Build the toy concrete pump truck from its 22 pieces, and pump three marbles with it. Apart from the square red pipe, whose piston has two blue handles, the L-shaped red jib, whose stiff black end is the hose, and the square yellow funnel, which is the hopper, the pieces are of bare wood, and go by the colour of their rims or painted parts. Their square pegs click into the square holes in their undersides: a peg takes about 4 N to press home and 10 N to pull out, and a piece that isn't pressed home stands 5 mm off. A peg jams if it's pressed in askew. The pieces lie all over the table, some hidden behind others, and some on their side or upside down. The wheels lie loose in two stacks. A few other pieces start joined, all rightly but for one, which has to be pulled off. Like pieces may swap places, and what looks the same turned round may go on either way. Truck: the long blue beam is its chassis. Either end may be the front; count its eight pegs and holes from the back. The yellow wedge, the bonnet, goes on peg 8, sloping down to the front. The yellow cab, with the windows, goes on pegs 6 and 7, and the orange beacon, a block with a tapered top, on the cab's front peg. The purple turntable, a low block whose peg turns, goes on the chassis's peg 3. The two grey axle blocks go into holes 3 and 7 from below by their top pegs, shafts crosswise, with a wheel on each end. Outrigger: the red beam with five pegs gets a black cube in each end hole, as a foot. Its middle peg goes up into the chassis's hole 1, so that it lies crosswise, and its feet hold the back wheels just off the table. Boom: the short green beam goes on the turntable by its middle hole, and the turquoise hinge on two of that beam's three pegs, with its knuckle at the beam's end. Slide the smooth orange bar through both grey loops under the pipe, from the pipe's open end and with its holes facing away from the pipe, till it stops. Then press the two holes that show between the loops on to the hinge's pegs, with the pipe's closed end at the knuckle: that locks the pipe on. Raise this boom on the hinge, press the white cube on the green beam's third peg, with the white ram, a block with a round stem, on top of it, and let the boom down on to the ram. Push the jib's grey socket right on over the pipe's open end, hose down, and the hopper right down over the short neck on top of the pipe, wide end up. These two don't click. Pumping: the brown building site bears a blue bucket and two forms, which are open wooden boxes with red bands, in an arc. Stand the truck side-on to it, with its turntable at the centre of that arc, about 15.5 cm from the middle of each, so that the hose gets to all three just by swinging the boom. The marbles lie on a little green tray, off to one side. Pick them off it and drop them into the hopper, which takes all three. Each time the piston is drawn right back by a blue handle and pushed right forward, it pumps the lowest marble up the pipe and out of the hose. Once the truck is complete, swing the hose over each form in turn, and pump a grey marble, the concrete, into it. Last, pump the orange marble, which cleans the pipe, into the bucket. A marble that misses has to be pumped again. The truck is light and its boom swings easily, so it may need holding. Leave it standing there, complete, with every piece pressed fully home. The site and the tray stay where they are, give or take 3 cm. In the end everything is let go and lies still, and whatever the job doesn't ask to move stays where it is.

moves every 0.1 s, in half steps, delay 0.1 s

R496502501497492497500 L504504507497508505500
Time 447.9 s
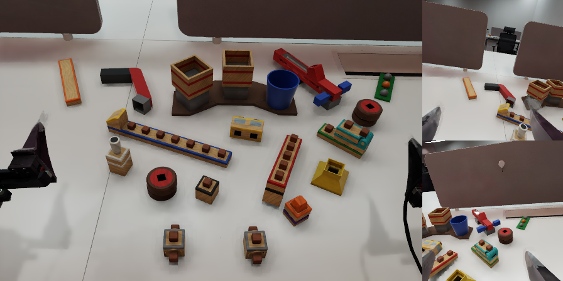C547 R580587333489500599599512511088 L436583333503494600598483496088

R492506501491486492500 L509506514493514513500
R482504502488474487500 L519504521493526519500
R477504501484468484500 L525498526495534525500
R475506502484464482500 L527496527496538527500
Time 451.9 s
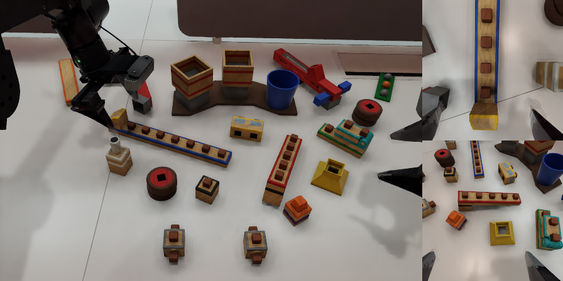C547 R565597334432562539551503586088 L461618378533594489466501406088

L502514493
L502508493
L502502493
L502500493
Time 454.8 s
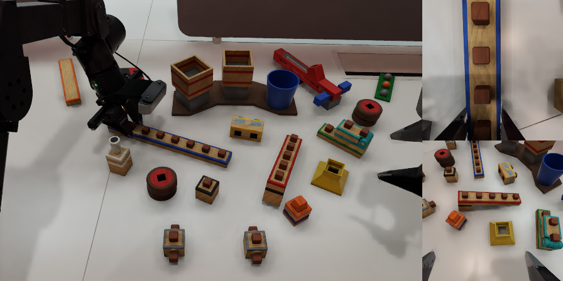C547 R565597334431562539551503586088 L465630377532594486463499407031

L501502502500498500469
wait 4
L505474496
L510448493
L521410481
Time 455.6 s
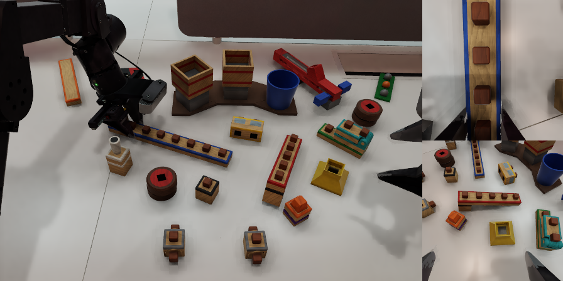C547 R565597334431562539551503586088 L466628377532594487463499407031

L528386468500498500490
L537414452500492500490
L544450440498488501490
L548472441498486501490
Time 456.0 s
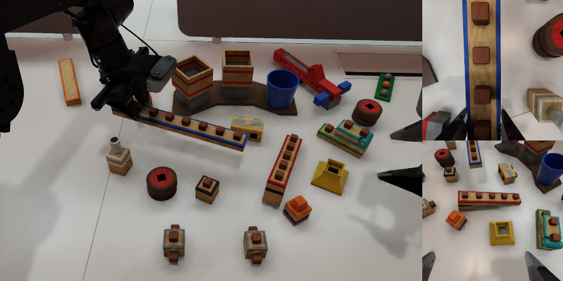C547 R565597334431562539551503586088 L473613369532594488466499406031

L550480446500484500490
L549484449502482499490
L549490449502482499490
L530490469502486499490
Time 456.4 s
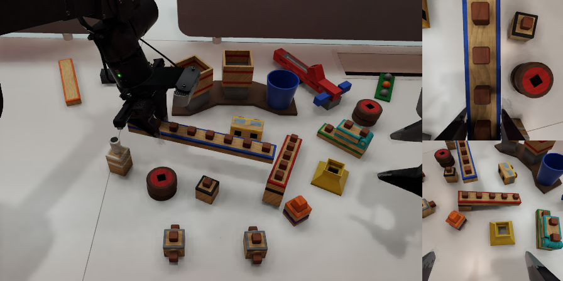C547 R565597334431562539551503586088 L483611357533594490475498403031

L530490469502486499490
L537492459502484499490
L550490446502484499490
L534490468504490499490
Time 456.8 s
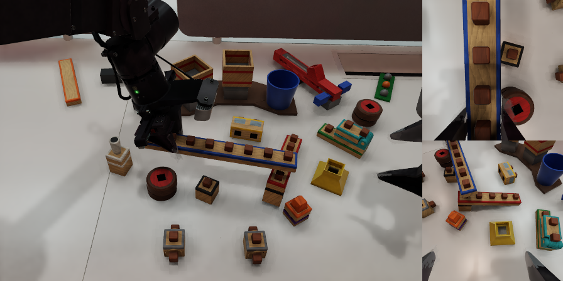C547 R565597334431562539551503586088 L491611349534594492482498402031

L529492472504488501490
L535494464503484501490
L549492449503484501490
L532490469504488499490
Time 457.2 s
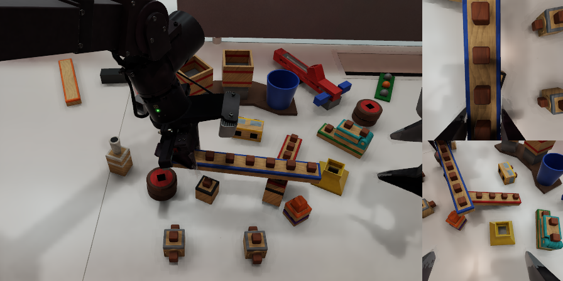C547 R565597334431562539551503586088 L499611340533594494489498401031

L529496474504486499490
L537502465504484501490
L546502454502484499490
L533498471504488499490
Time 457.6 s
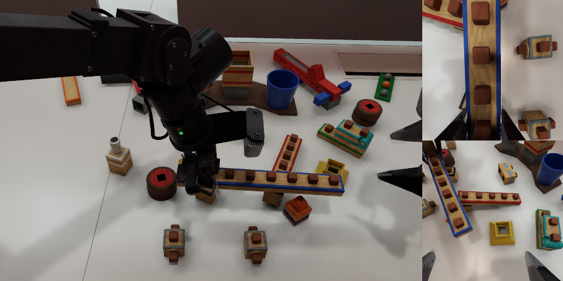C547 R565597334431562539551503586088 L506612331533594497495498400031

L524500484504488499490
L520504485504490501490
L522506483504492499490
L519504488504492499490
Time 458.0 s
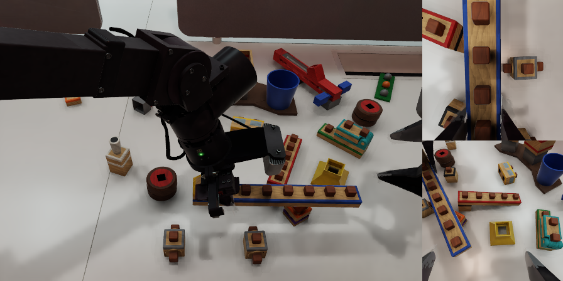C547 R565597334431562539551503586088 L510614326533594498501498400031

L515500493506492498490
L513496496506494498490
L511496496504494499490
L510496499504496499490
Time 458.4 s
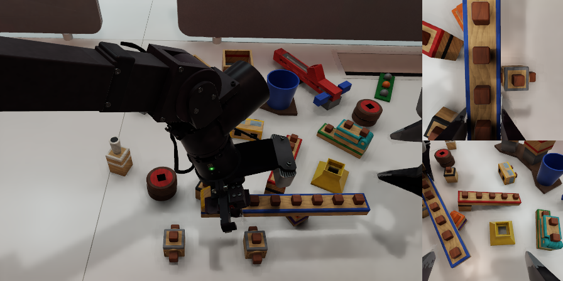C547 R565597334431562539551503586088 L513615324533594500504498400031

L510498497
L510500497504496499490
L506500500
L502496506
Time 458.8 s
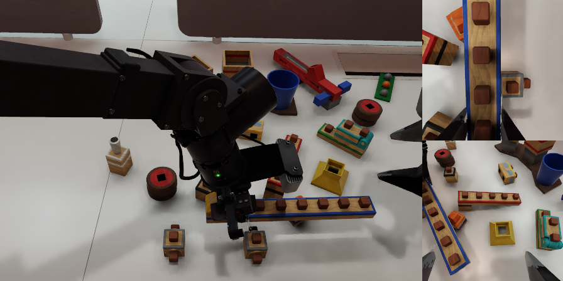C547 R565597334431562539551503586088 L515616322534594500505498400031

L501494508
L501494508
L501494508
L501494508
L502494506
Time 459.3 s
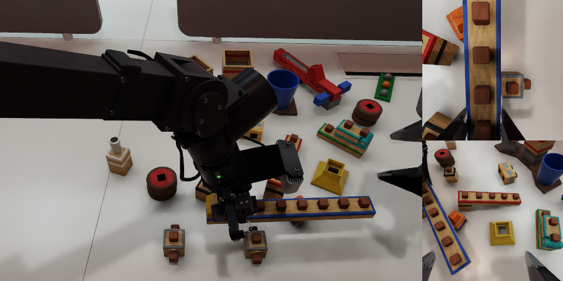C547 R565597334431562539551503586088 L514616323533594501506499400031

L502494506
L501496504
hold
hold
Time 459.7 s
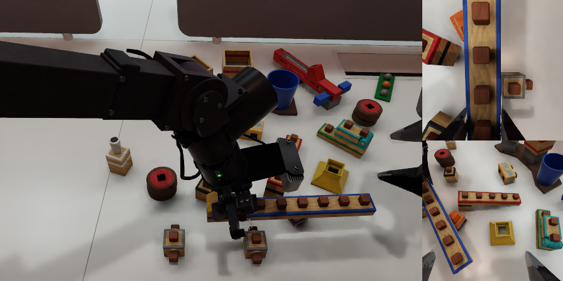C547 R565597334431562539551503586088 L515616323534594502506500400031

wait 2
L506500492
L512502486
L520504477
L521506474
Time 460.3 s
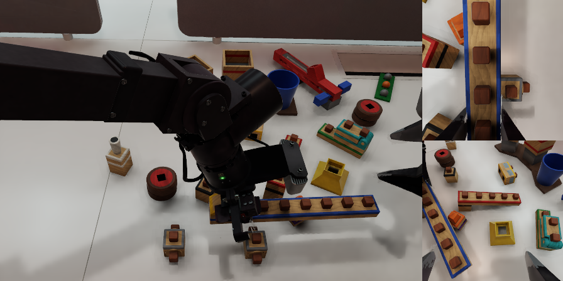C547 R565597334431562539551503586088 L517615321534594502506500400031

L516508478
L512510484
L508512487
L508512485499502503490
